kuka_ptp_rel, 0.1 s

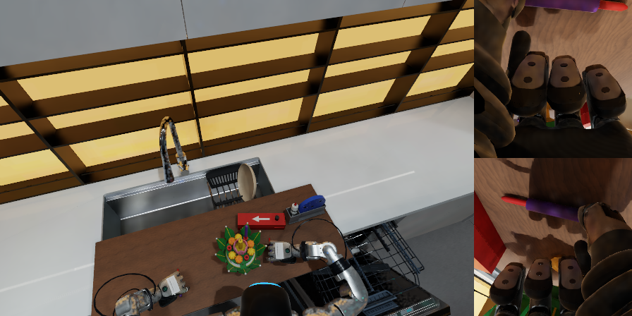R joints -39 -59 31 -3 -48 -61 7, 248 -77 46, 7 12 -99, 2 -99 -12, 25, tips 13 -87 144, 10 -124 142, 12 -90 92, 28 -90 92, 44 -95 87. L joints 64 78 53 -2 71 -69 41, 126 281 45, 7 5 -100, 49 -87 0, 22, tips -7 96 134, -8 130 134, 0 97 84, 14 99 85, 28 102 82. Camera -56 61 1038, 63 1 -78, 1 -100 -1

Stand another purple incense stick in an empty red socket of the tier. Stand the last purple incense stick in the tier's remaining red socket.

R: PTP_REL {A1 0.44, A2 1.10, A3 0.27, A4 0.16, A5 -1.74, A6 0.17, A7 -0.68}
R: GRIP(27.6)
L: PTP_REL {A1 -0.74, A2 -0.45, A3 -2.12, A4 -0.16, A5 0.64, A6 1.54, A7 0.06}
L: GRIP(25.2)
